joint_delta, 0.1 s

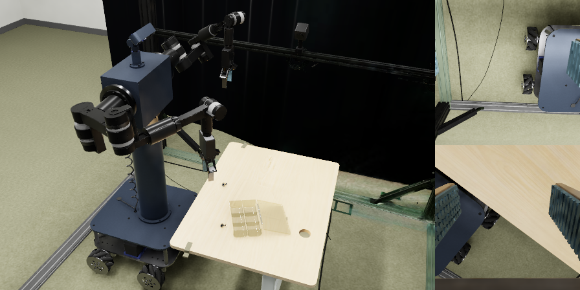R joints 6 65 -83 95 93 19, 392 -160 158, 1 0 -100, 63 -77 1, 65. L joints -34 -1 -114 73 -121 151, 267 452 289, -1 -3 -100, 2 -100 3, 84. Camera 914 -1472 1278, -28 78 -56, 94 34 0

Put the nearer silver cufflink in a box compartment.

R466635629472481425495
